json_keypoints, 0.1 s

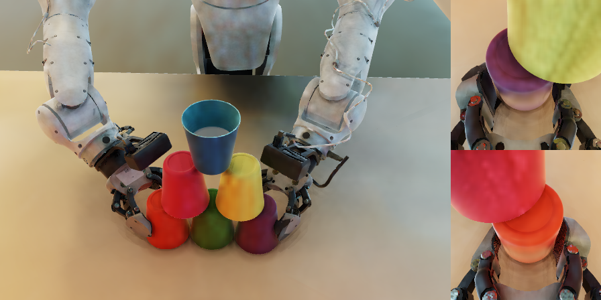R 554 -111 31, 56 68 -47, 77 -63 0, 70. L 560 50 31, 69 -54 -47, -62 -79 -1, 69. Camera 959 -10 595, -71 0 -70, 0 100 1
{"right": {"points": [486.8, -193.2, 88.4, 518.9, -83.0, 31.4, 588.5, -139.9, 31.4]}, "left": {"points": [476.4, 115.3, 88.2, 532.2, 15.6, 30.8, 587.1, 85.1, 31.6]}}

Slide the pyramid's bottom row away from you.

{"right": {"points": [500.2, -186.9, 90.2, 533.8, -79.1, 34.5, 594.7, -125.4, 34.1]}, "left": {"points": [483.5, 107.3, 90.8, 545.1, 13.0, 35.2, 590.4, 72.1, 35.0]}}
